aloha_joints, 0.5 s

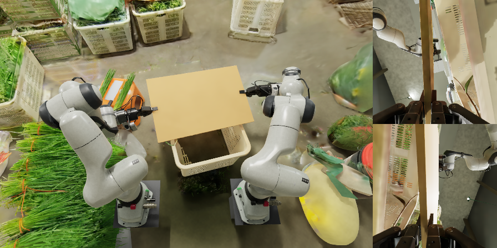R joints -18 75 -16 -63 80 62 113, 609 -327 79, -7 100 0, -23 -1 97, 10. L joints 36 46 -13 -124 -77 98 -89, 492 212 83, 26 -97 -3, 23 9 -97, 10. Camera -197 45 1205, 46 -1 -89, -2 -100 0
[0.626, 0.801, -0.220, -2.162, -1.346, 1.708, -1.546, 0.11, -0.315, 1.306, -0.279, -1.104, 1.391, 1.081, 1.978, 0.11]

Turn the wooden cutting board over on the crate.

[0.579, 1.006, -0.192, -1.966, -1.294, 1.677, -1.765, 0.00, -0.332, 1.374, -0.245, -1.125, 1.480, 1.207, 2.145, 0.00]
